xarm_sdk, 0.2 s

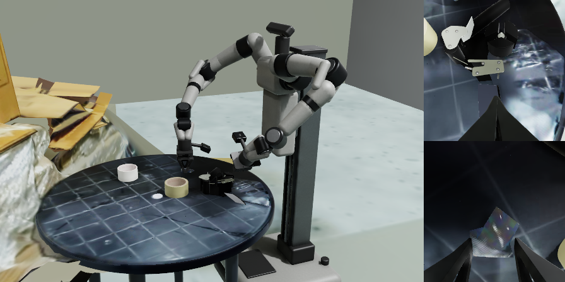R 406 -33 45, 1 1 -100, 24 97 1, 42. L 283 249 142, 3 -71 -70, -100 -3 0, 0. Camera 919 1697 827, -32 -88 -34, -94 34 0
right.set_servo_cartesian([406.4, -32.6, 45.1, 179.6, 0.3, 165.9])
right.set_gripper_position(394)
left.set_servo_cartesian([283.0, 249.3, 141.8, -179.7, -45.2, -88.3])
left.set_gripper_position(0)

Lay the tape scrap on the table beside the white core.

right.set_servo_cartesian([418.0, -39.5, 45.0, 179.6, 0.1, 162.5])
right.set_gripper_position(363)
left.set_servo_cartesian([283.0, 249.5, 141.7, -179.7, -45.1, -88.2])
